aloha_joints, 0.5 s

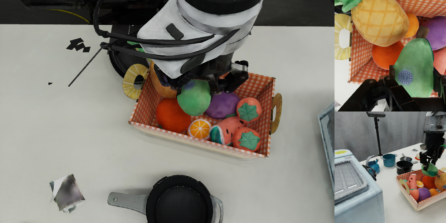R joints 4 23 12 -117 -9 137 29, 559 154 154, -6 -2 -100, 12 99 -3, 51. Camera 797 104 555, -45 0 -89, 1 100 0
[0.064, 0.403, 0.209, -2.041, -0.155, 2.393, 0.507, 0.58]

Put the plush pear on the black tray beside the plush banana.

[0.156, -0.040, 0.284, -2.537, -0.361, 2.379, 0.430, 0.12]
